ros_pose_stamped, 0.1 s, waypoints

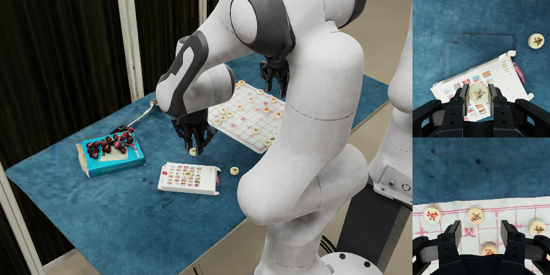R 460 -273 54, -2 0 -100, -100 0 2, 48. L 407 152 98, -1 2 -100, -96 -27 0, 22. Camera -299 793 954, 54 -53 -65, -70 -72 0
right_pose: {position: {x: 0.4601, y: -0.2733, z: 0.0544}, orientation: {x: 0.706, y: -0.709, z: -0.007, w: 0.006}}
right_gripper: {position: 0.0475}
left_pose: {position: {x: 0.4065, y: 0.1519, z: 0.0980}, orientation: {x: -0.797, y: 0.604, z: 0.012, w: 0.006}}
left_gripper: {position: 0.0222}

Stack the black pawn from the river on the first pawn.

right_pose: {position: {x: 0.4674, y: -0.2768, z: 0.0553}, orientation: {x: 0.710, y: -0.704, z: -0.002, w: 0.001}}
right_gripper: {position: 0.0480}
left_pose: {position: {x: 0.3936, y: 0.1899, z: 0.0936}, orientation: {x: -0.796, y: 0.605, z: 0.000, w: -0.001}}
left_gripper: {position: 0.0002}
